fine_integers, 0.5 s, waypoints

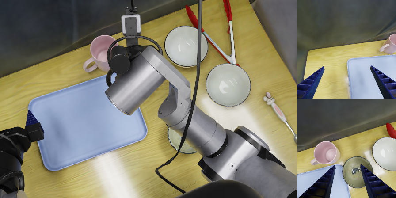R 502 -102 164, 58 -13 -80, -27 -96 -4, 58. L 437 235 223, 80 -9 -60, -12 -99 -2, 103. Camera 167 -5 1014, 23 -10 -97, -38 -93 0
50166,-10172,16358,29117,-4188,9684,5797,43688,23530,22339,27699,-1775,13869,10340

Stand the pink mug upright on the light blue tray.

51602,-7964,14760,28927,-5364,8633,4866,43688,23530,22339,27699,-1775,13869,10340
